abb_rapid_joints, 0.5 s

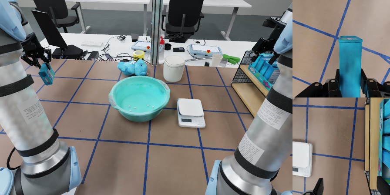R joints 61 -75 78 -89 -81 -36, 597 -503 293, 0 16 -99, 11 -98 -16, 88. L joints -57 -107 -88 -78 84 192, 581 553 211, 0 -12 -99, -35 93 -12, 34. Camera -111 -18 674, 74 5 -67, 7 -100 1
T_ROB_R: MoveAbsJ [61.3,-74.5,77.8,-89.0,-81.4,-36.0], vmax, fine, tool0;
T_ROB_R: g_MoveTo 88.0;
T_ROB_L: MoveAbsJ [-57.4,-106.8,-88.1,-78.4,83.7,191.7], vmax, fine, tool0;
T_ROB_L: g_MoveTo 34.4;

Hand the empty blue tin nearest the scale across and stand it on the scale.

T_ROB_R: MoveAbsJ [71.0,-83.8,90.9,-87.8,-66.0,-25.7], vmax, fine, tool0;
T_ROB_L: MoveAbsJ [-66.1,-96.2,-98.3,-84.6,68.2,153.8], vmax, fine, tool0;
T_ROB_L: g_MoveTo 0.1;
